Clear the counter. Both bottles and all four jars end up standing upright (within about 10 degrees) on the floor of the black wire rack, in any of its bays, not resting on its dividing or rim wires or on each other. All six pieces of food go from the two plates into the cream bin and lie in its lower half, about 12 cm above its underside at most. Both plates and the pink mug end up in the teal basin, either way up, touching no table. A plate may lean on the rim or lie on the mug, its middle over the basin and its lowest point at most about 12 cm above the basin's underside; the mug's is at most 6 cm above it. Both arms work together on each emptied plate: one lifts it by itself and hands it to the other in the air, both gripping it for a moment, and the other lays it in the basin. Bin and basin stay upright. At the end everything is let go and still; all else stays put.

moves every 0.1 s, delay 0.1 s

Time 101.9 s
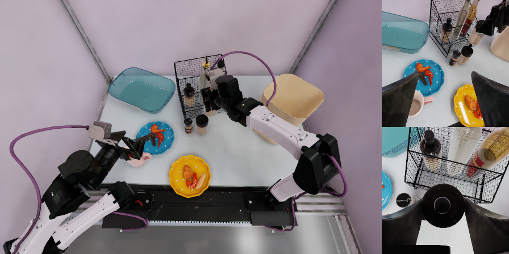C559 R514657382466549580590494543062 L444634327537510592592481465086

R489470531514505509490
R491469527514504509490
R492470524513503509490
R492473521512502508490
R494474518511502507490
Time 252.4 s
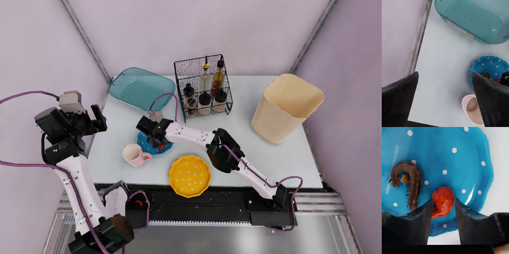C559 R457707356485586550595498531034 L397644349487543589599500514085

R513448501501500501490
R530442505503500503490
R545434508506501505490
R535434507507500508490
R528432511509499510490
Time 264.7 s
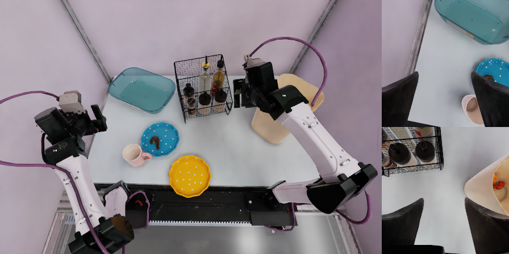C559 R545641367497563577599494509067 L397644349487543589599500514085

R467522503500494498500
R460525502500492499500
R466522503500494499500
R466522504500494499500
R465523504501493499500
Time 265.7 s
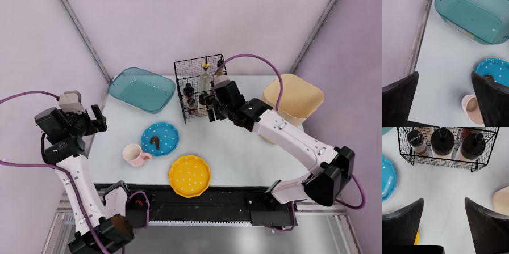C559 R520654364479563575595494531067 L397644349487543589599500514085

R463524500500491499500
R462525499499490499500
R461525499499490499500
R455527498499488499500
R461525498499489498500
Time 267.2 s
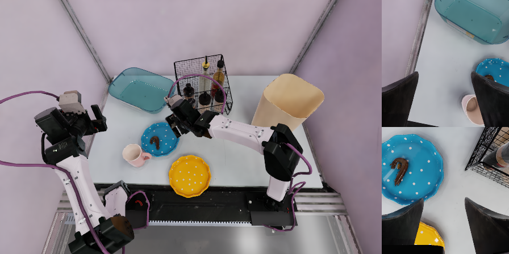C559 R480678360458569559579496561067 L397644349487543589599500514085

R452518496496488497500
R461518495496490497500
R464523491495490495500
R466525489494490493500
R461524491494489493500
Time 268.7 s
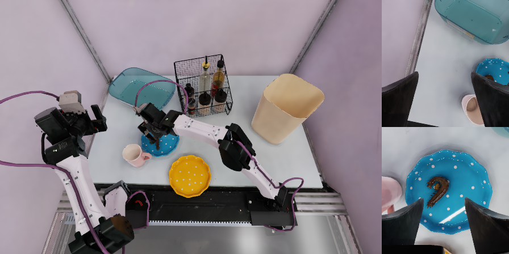C559 R448690358451577541563500577067 L397644349487543589599500514085

R491516492497495495500
R494516492497495495500
R497515492498496495500
R499513493498497496500
R498511494499497496500
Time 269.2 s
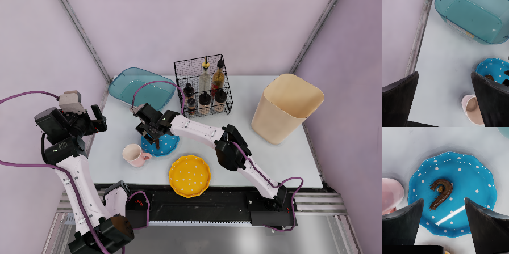C559 R446692357451578538562500579067 L397644349487543589599500514085

R498510494499497497500
R498510494499497497500
R499510495499497497500
R499508496499498497500
R500504499
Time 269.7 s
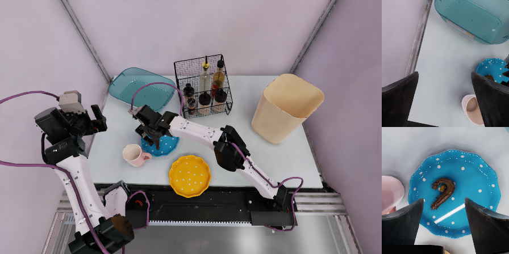C559 R445694356452580537560500580067 L397644349487543589599500514085

hold
R501498501
R500497501
R500497501
R500497501
R500497501
R500497501
R500497501
R500497501
R500497501
R500497501
R500497501
R500497501
R500498501
R500498501
R500498500
R500498500
R497508503
R496516504
R495519505
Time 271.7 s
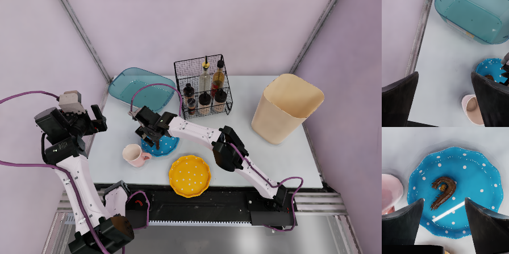C559 R445695356453581536559499580067 L397644349487543589599500514085

R495525504
R497531502
R499536501
R501538499498500497500
R501537499498500497500
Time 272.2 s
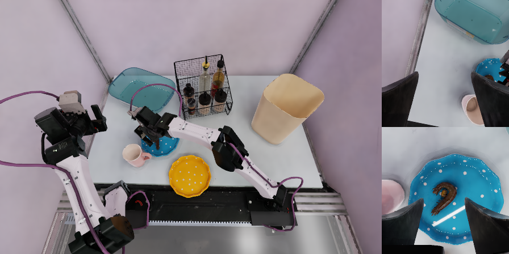C559 R443696357450578537559499580067 L397644349487543589599500514085

R501535499498500497500
R501534499498500498500
R502535499498500497500
R503536498498500497500
R502531499498500497500
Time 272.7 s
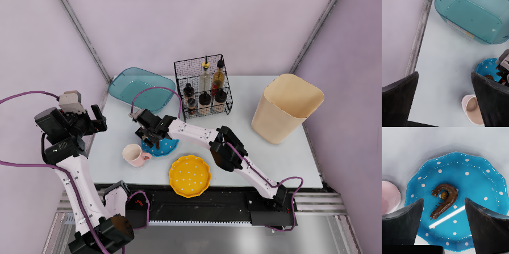C559 R443700357450578537559499580067 L397644349487543589599500514085

R502528498498500497500
R502525499498500497500
R502524499498500497500
R502524499498500497500
R502524499498500497500
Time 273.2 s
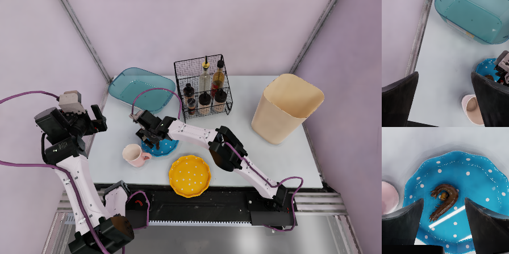C559 R443702357450578537559499580067 L397644349487543589599500514085

R503521498
R502514498
R501505499
R501502499
R502502499500500500460
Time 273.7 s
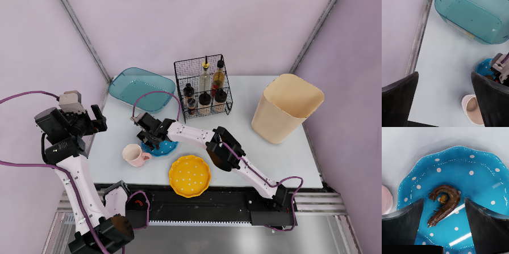C559 R443707357452580536559499581067 L397644349487543589599500514085

R502502499500500500460
R502502498499500500460
R504503496498500498462
R504503496498500498467
R504503496498500498467
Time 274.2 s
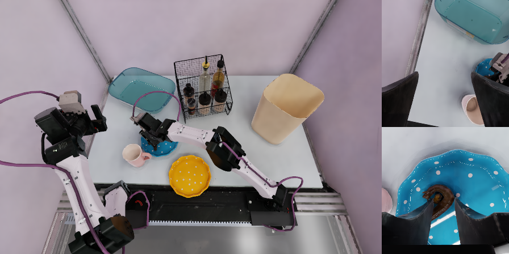C559 R443707357451579537559499581033 L397644349487543589599500514085

R504503496498500498467
R505502497
R504502496
R504502497
R504502496
R504502497
R504502496
R504502496
R504502496
R505491497
R505479497
R504468497
R503456497
R502448501
R505448501
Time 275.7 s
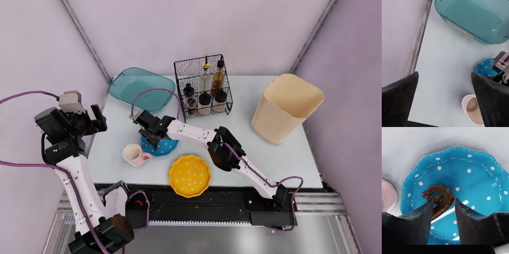C559 R444701356453581535559499581033 L397644349487543589599500514085

R520455502500503500490
R532456504501506500490
R532459506501506501490
R536451509503507503490
R535447512505508506490
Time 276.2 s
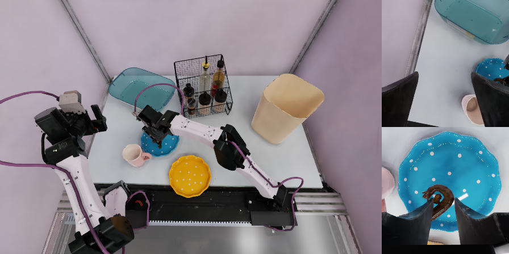C559 R452696356458584533561499579033 L397644349487543589599500514085

R541451511504509505490
R529455512505508506490
R527454515507508507490
R530457514507509506490
R538458511506510504490
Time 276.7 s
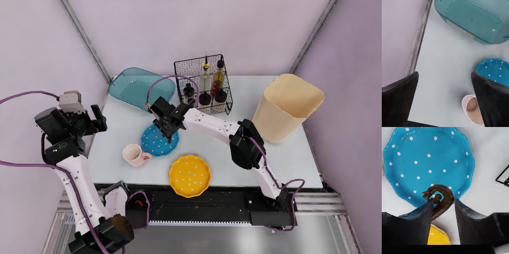C559 R466688357461585536567500575033 L397644349487543589599500514085

R531458513507509505490
R532454515508510505490
R535455514508511504490
R541456513508512503490
R535460512508510503490
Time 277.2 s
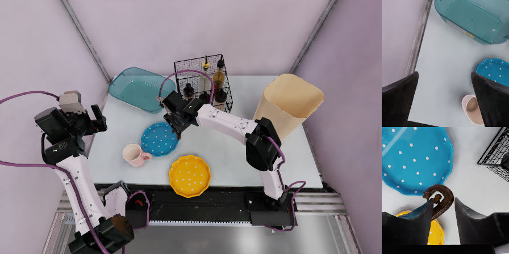C559 R478681359463584540573499568033 L397644349487543589599500514085

R537459511508511502490
R539459511508512502490
R544459509507513501490
R540463508506512500490
R549456510508514500490
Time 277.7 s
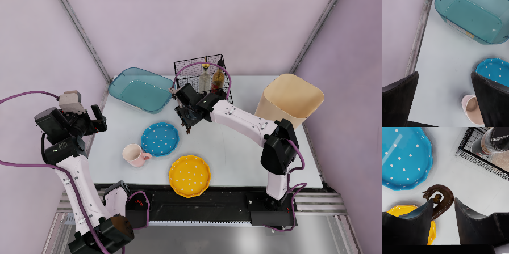C559 R491672362467582547580498560033 L397644349487543589599500514085

R558452510508516500490
R569446510509519500490
R555453508508516500490
R556453507509517500490
R557455506508517499490
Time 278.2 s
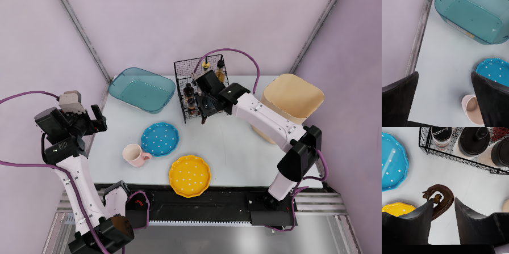C559 R509659367475578557589496545033 L397644349487543589599500514085

R566451507508520499490
R575443510510523499490
R556448507510518500490
R554445505511517501490
R550452503510515500490
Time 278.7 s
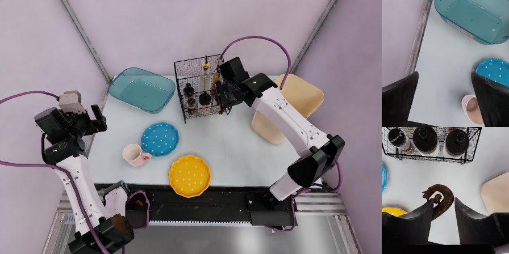C559 R530647370488575565596493526033 L397644349487543589599500514085

R552455503509515500490
R555454504510516500490
R543459501510513500490
R542460500510512500490
R544462500510512499490
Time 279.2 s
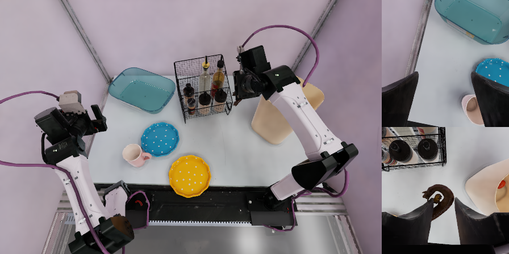C559 R545639373498572569599493511033 L397644349487543589599500514085

R550460502510514499490
R544463501510512499490
R544465500511512499490
R545469498511511499490
R551469499511512499490
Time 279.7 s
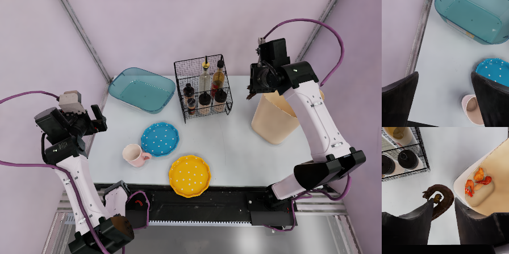C559 R559633375507569572600494496033 L397644349487543589599500514085

R544473500511510499490
R540482502511509499490
R538490503511507499490
R542494504511507500490
R536488505511506500490
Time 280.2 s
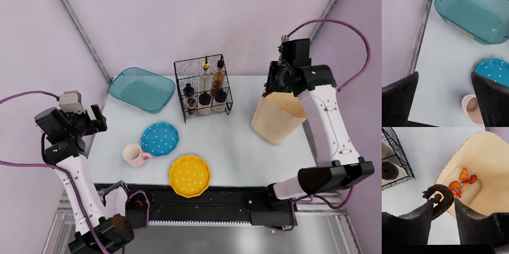C559 R576633374518566573598495481033 L397644349487543589599500514085

R534488506513505500490
R531492507514504500490
R536499506513505500490
R532494506513505499490
R529495511512504499490
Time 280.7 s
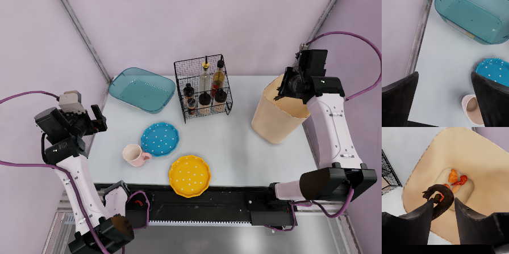C559 R591640374524564573595498470033 L397644349487543589599500514085

R525499514511502499490
R523501513510502499490
R521508516506502499490
R516514519503501499490
R511509519503499499490
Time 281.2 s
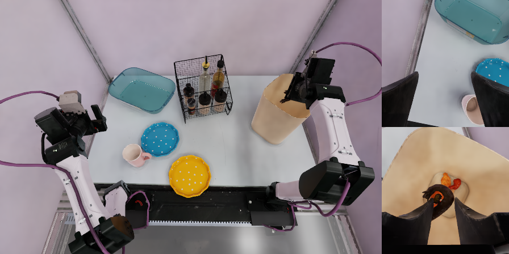C559 R600647376527563573593501464033 L397644349487543589599500514085

R508519519500499500490
R508523519498499500490
R507515517
R506520516499499499490
R506521512500499499490
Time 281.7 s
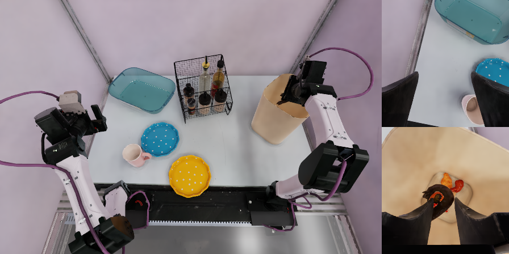C559 R602659382524569569594502465033 L397644349487543589599500514085

R506513511
R506514509503499498490
R506510509504498497490
R505509509504498497490
R505506509504498496490
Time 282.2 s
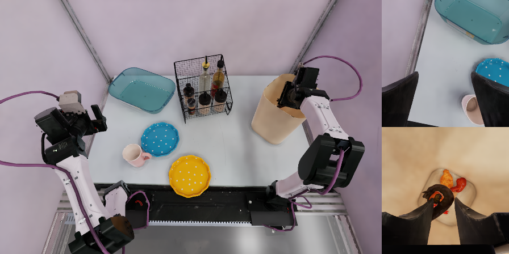C559 R602669382523572566594502466033 L397644349487543589599500514085

R506500510505499497490
R505499509505499497490
R505498508505499497490
R505500507504499497490
R505501507503499497490
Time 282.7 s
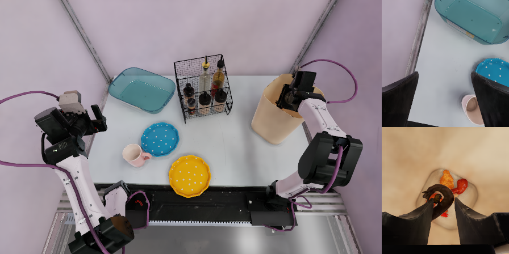C559 R602673383522571567594502467033 L397644349487543589599500514085

R505501507503499497490
R505500507504499497490
R505498506504499497490
R505495506504499497490
R505492507504499497490
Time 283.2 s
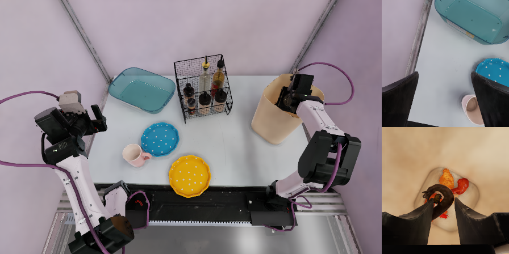C559 R602676383522571566594501467033 L397644349487543589599500514085

R505491507504499497490
R505492506503500497490
R505492506503500497490
R505493505503500498490
R504493504503500498490
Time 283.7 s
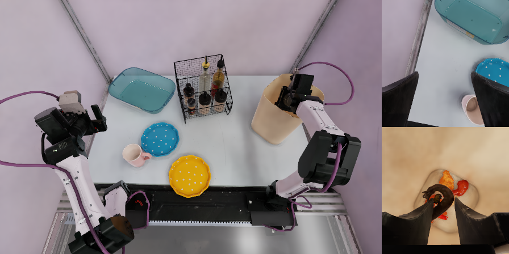C559 R602676384522570568595501468033 L397644349487543589599500514085

R503495503
R501496502
R500497501
R500498500
hold
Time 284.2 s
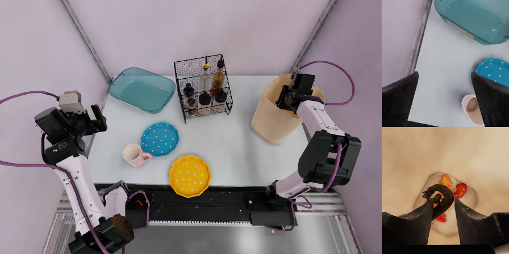C559 R603675385523569569595500468033 L397644349487543589599500514085

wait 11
R500499500500500500532
R500499500500500500532
R500499500500500500529
hold
hold
hold
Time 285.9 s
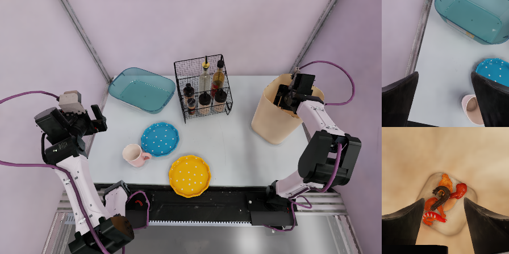C559 R603675385523569569595500468064 L397644349487543589599500514085

hold
R500486500
R500473500501501501500
R499458499502502500500
R499452496502503500500
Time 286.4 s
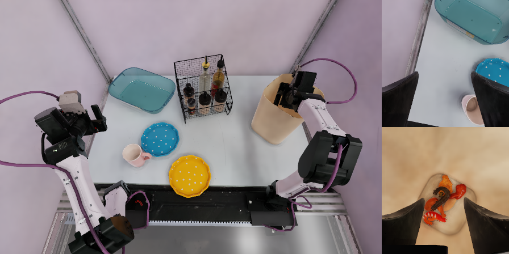C559 R603669386523567570595500468064 L397644349487543589599500514085

R497450487503503500500
R497450480504503499500
R492450473506503499500
R489450470507503498500
R476456469502502498500
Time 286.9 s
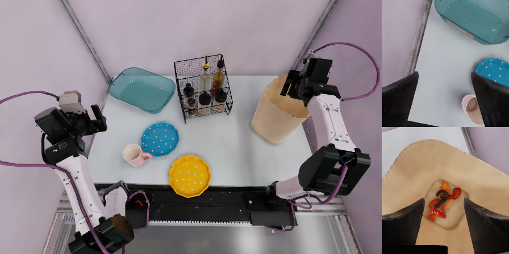C559 R603649382526560576594501467064 L397644349487543589599500514085

R464463470496502499500
R456479474488502500500
R456496474483503501500
R467511476480505501500
R470521477478506501500
